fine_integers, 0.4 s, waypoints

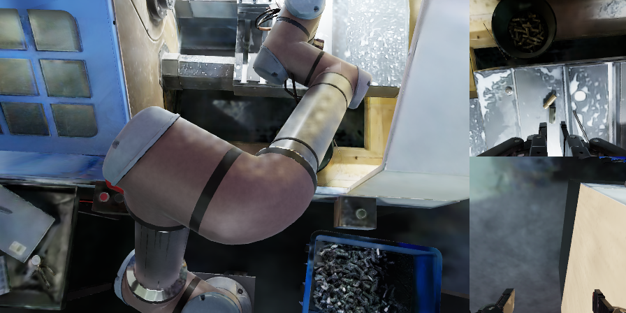R 376 -438 735, 48 0 -88, -2 100 -1, 87. L 657 233 372, 16 -2 -99, 11 99 0, 17. Camera 146 307 1351, 22 6 -97, 7 -100 -5
37622,-43845,73507,-296,26399,-43,8712,65651,23346,37185,1581,29797,-171,1702

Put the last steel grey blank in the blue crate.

37622,-43846,73510,-295,26399,-43,8724,65863,23372,33471,1590,29808,-139,1713
